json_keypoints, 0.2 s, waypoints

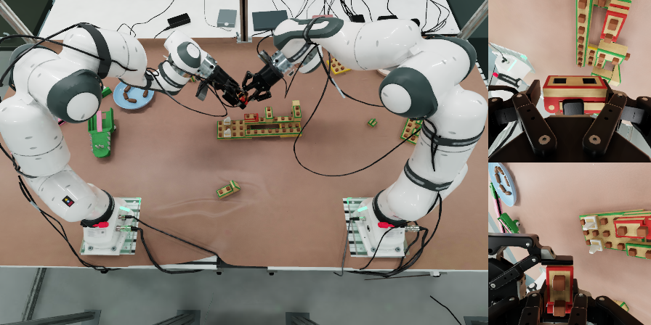R 419 -6 211, -30 73 -62, -28 -69 -67, 32. L 409 -6 198, -28 -70 -66, 93 -2 -37, 75. Camera -268 -27 1087, 42 2 -91, 0 -100 -2
{"right": {"points": [454.1, -93.0, 285.4, 425.8, 11.9, 228.3, 411.5, -23.7, 193.5]}, "left": {"points": [442.9, 77.3, 277.5, 453.4, -7.4, 180.6, 365.0, -5.6, 216.3]}}

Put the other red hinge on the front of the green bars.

{"right": {"points": [451.2, -92.8, 285.1, 418.6, 1.1, 217.1, 413.0, -12.7, 203.7]}, "left": {"points": [451.3, 97.0, 294.2, 461.9, 12.6, 197.1, 373.5, 14.0, 233.1]}}
